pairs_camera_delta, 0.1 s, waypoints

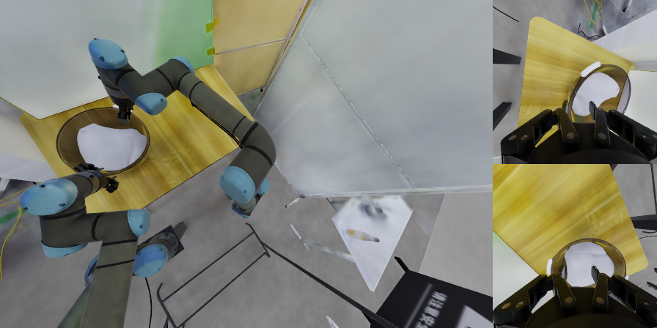R -520 -218 625, -52 23 82, 6 97 -23, 61. L -588 43 597, -45 -12 88, -58 -71 -39, 50. Camera 1710, 29 -26 -92

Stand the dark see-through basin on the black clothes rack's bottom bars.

R: position x=+47 y=-16 z=+6 rotation rx=+0.2 ry=+0.3 rz=+0.0 grip=+1 | L: position x=-1 y=-3 z=+27 rotation rx=-5.6 ry=-1.6 rz=+8.8 grip=-1
